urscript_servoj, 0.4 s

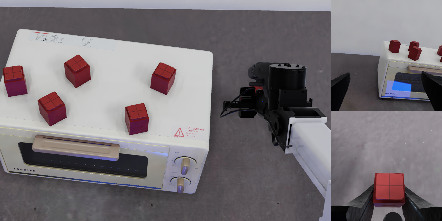R joints 0 124 93 -9 -1 0, 592 -300 76, 73 1 -69, 1 -100 -1, 31. L joints 2 16 23 -7 14 -11, 244 265 273, 97 -23 -4, -22 -95 20, 93. Camera -2 -6 921, 55 -10 -83, -5 -99 9
servoj([-0.0081, 2.1695, 1.6212, -0.1524, -0.0211, 0.0074]) # right
rq_move(172) # right
servoj([0.0289, 0.2846, 0.3940, -0.1260, 0.2452, -0.1942]) # left
rq_move(2) # left

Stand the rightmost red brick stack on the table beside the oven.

servoj([-0.0069, 2.2930, 1.6722, -0.0714, -0.0108, 0.0148]) # right
rq_move(255) # right
